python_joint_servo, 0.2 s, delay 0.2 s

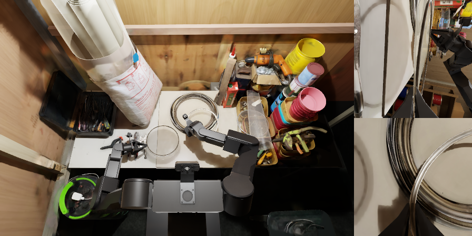R joints -53 24 81 -95 -57 -35 64, 457 -43 71, 31 19 -93, 56 -83 2, 7. L joints -1 -38 -7 85 115 -3 -72, 347 247 75, 23 -94 -24, 10 -23 97, 1. Camera -99 32 1330, 46 1 -89, 0 -100 -1
right.servo_j([-0.923, 0.422, 1.412, -1.653, -1.001, -0.605, 1.123])
right.gripper.move(0.007)
left.servo_j([-0.023, -0.664, -0.123, 1.485, 2.011, -0.048, -1.252])
left.gripper.move(0.001)

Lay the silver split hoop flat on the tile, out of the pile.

right.servo_j([-0.841, 0.505, 1.456, -1.923, -0.904, -0.801, 1.160])
right.gripper.move(0.000)
left.gripper.move(0.000)
